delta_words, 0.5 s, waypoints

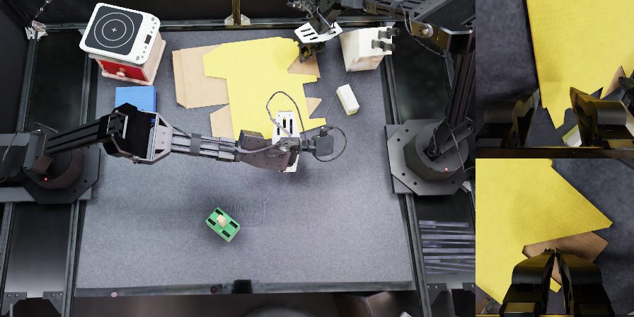R 176 995 592, -32 92 -21, 79 38 48, 0. L 124 987 372, 18 80 57, -7 -57 82, 39. Camera 1010, -1 96 29, 100 1 0

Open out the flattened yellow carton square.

R right 1 down 13 near 3 tipnear 1 ccw 1 tipright 1 L left 3 up 52 away 35 tipnear 4 ccw 1 tipright 3 open 1
